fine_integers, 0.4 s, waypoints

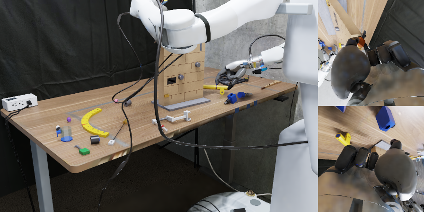R 383 -146 82, 11 29 -95, -99 11 -9, 62, tips -88 -129 225, -86 -203 225, -38 -138 130, -17 -140 127, 0 -149 119. L 523 156 340, 36 -16 -92, 70 -60 38, 20, tips -53 156 217, -55 186 219, -22 149 125, -2 151 121, 15 158 110. Camera -520 1135 496, 69 -64 -32, -68 -73 0
38315,-14578,8189,-19137,21120,2012,6197,-8803,-12856,22476,-8587,-20303,22545,-3843,-13754,12984,-1694,-13970,12728,0,-14904,11853,52330,15563,34014,25388,11992,3793,1960,-5278,15599,21716,-5476,18643,21915,-2217,14873,12515,-185,15085,12147,1490,15837,11040

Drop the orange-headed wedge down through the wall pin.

34340,-13869,9137,-20972,22575,705,4958,-8551,-13381,22471,-8337,-19602,22574,-3843,-13754,12984,-1694,-13970,12728,0,-14904,11853,52238,11056,37794,24422,14861,912,0,-5284,15584,21722,-5486,18667,21920,-2217,14874,12514,-185,15085,12147,1489,15841,11036
